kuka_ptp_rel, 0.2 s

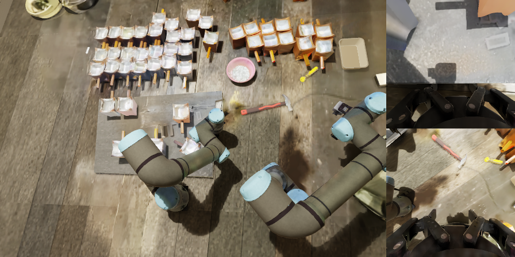R joints 40 -108 111 -93 -90 80, 329 -494 283, 0 0 -100, 77 -64 0, 88. L joints 41 -78 129 -139 -88 43, 385 78 5, 0 6 -100, 100 -2 0, 87. Camera 1 -2 1441, 27 15 -95, 4 -99 -14

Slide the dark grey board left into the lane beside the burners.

L: PTP_REL {A1 0.88, A2 -0.78, A3 1.14, A4 -0.39, A5 0.04, A6 0.89}
L: GRIP(87.6)
